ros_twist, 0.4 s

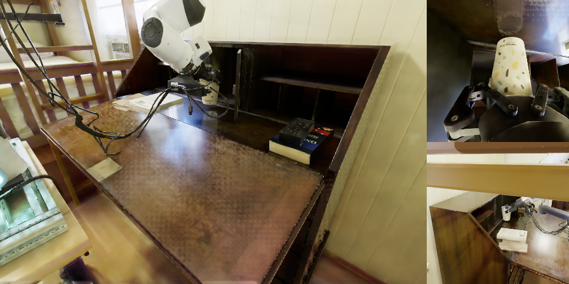R 677 -82 107, 83 20 -52, -24 97 -1, 83. Camera 68 -662 287, 64 60 -47, 68 -73 -1

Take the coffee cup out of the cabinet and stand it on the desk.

twist: {linear: {x: -0.125, y: 0.037, z: -0.008}, angular: {x: 0.00, y: 0.00, z: 0.23}}
gripper: {position: 0.083}
